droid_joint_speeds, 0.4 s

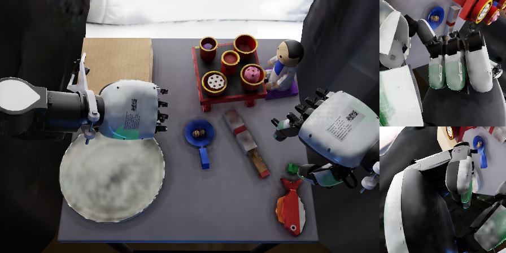R joints -58 -31 42 -5 54 -59, 364 -173 129, -20 69 -69, -76 -55 -33, 51, tips 36 108 76, 38 32 83, 11 74 12, 24 73 -4, 37 72 -19. L joints 23 -61 68 102 -38 14, 452 101 78, -9 -4 -100, 7 -100 3, 16, tips 50 -95 58, 49 -53 62, 29 -76 1, 46 -71 -7, 57 -73 -27. Camera 149 0 702, 41 0 -91, 0 -100 0

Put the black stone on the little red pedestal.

[0.00, 0.00, 0.00, 0.00, 0.00, 0.00, 0.40, 0.000, 0.000, 0.000, 0.000, 0.000, 0.000, 0.000, 0.000, 0.000, 0.000, 0.000, 0.000, 0.000, 0.000, 0.000, -0.26, -0.31, 0.24, 0.33, -0.05, -0.39, 0.94, 0.000, 0.000, 0.000, 0.000, 0.000, 0.000, 0.000, 0.000, 0.000, 0.000, 0.000, 0.000, 0.000, 0.000, 0.000]
